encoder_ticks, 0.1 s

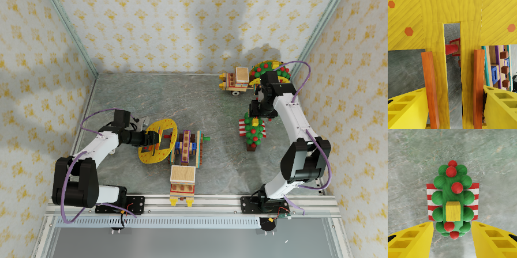R joints 3 93 85 -67 2 7, 347 -286 177, 27 -2 -96, -5 -100 1, 44. L joints -2 78 41 -30 41 -9, 261 172 95, 23 -68 -70, -17 -73 66, 56. Camera -165 3 954, 49 -1 -87, 0 -100 1
2087,3101,3014,1289,2075,2126,44,2028,2932,2512,1704,2516,1944,56

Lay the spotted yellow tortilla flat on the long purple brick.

2087,3101,3014,1289,2075,2126,44,1973,2901,2590,1598,2412,1904,15
